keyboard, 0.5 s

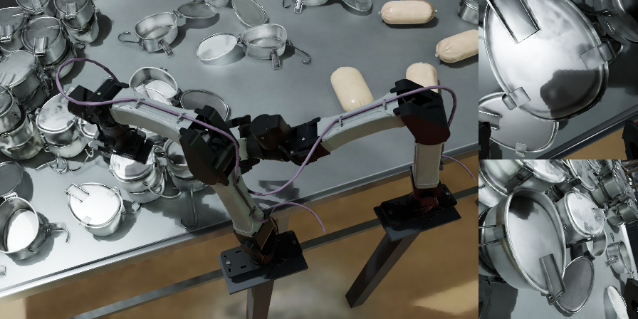R -40 936 668, -80 44 41, -8 -75 66, 89. L -280 941 636, -3 99 15, 95 8 -30, 89. Camera 1149, 0 83 55, 100 0 0

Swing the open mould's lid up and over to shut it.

R> r1
